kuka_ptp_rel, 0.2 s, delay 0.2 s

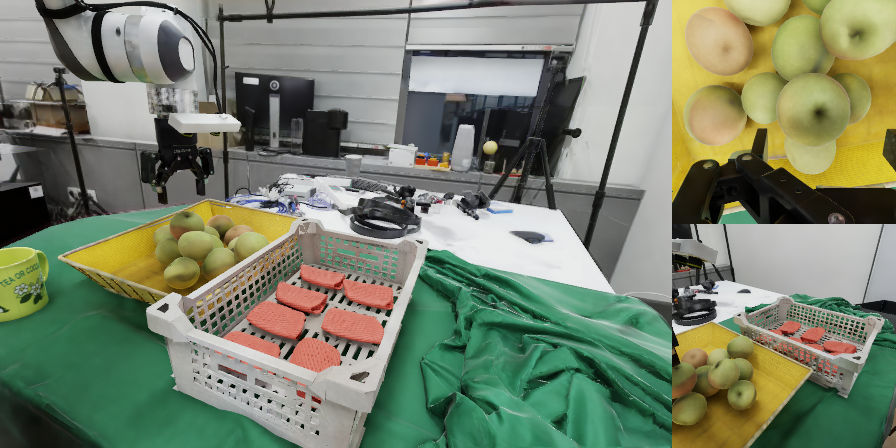R joints 9 29 17 -109 -10 136 -53, 570 265 154, -1 0 -100, -100 9 1, 85. Camera 93 -297 357, 86 38 -34, 42 -91 5

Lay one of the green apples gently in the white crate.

PTP_REL {A1 0.16, A2 1.51, A3 -0.24, A4 0.17, A5 -0.72, A6 1.31, A7 0.47}
GRIP(85.6)
